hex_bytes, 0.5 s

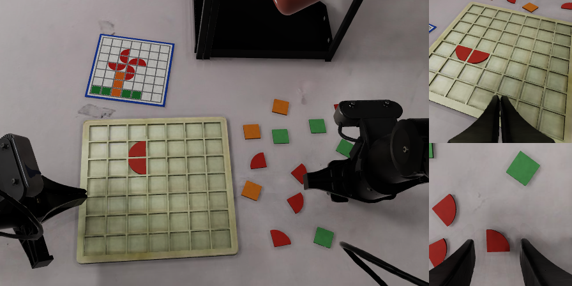R 255 664 282, -2 97 25, 100 0 9, 39. L -122 654 245, 76 56 34, 41 0 -91, 0. Camera 702, 9 89 45, 100 -10 0

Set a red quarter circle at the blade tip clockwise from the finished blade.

7C07FC8847EF79C7D99F8800800800800800800FFF
